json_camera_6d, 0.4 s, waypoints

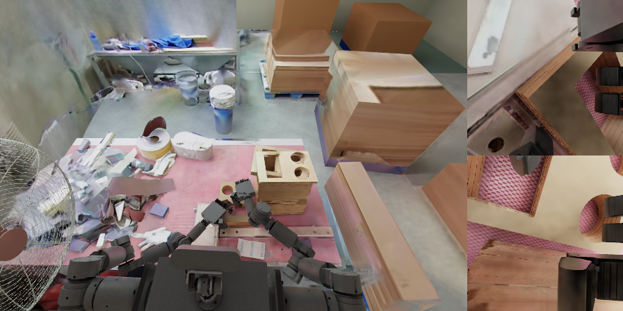R 55 251 1288, 5 68 73, -31 70 -64, 85, tips -60 -46 148, -85 -143 146, -59 -160 143, -6 -90 64. L -44 363 1239, 31 69 65, 24 -72 65, 64, tips -58 75 134, -70 146 128, -47 172 130, -11 105 33. Camera 1216, 1 -67 -74
{"right": {"position": [0.055, 0.251, 1.288], "rotation": [0.951, 0.192, -0.244, -0.307, 0.705, -0.640], "gripper": 0.085, "thumb": [-0.060, -0.046, 0.148], "index": [-0.085, -0.143, 0.146], "middle": [-0.059, -0.160, 0.143], "ring": [-0.006, -0.090, 0.064]}, "left": {"position": [-0.044, 0.363, 1.239], "rotation": [-0.920, 0.048, 0.388, 0.238, -0.718, 0.654], "gripper": 0.064, "thumb": [-0.058, 0.075, 0.134], "index": [-0.070, 0.146, 0.128], "middle": [-0.047, 0.172, 0.130], "ring": [-0.011, 0.105, 0.033]}}

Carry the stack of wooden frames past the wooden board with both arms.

{"right": {"position": [0.057, 0.270, 1.308], "rotation": [0.950, 0.192, -0.246, -0.308, 0.703, -0.641], "gripper": 0.088, "thumb": [-0.059, -0.046, 0.147], "index": [-0.085, -0.143, 0.146], "middle": [-0.059, -0.159, 0.143], "ring": [-0.006, -0.090, 0.064]}, "left": {"position": [-0.042, 0.376, 1.250], "rotation": [-0.921, 0.045, 0.388, 0.240, -0.719, 0.653], "gripper": 0.062, "thumb": [-0.058, 0.077, 0.133], "index": [-0.068, 0.144, 0.127], "middle": [-0.047, 0.171, 0.130], "ring": [-0.011, 0.105, 0.032]}}
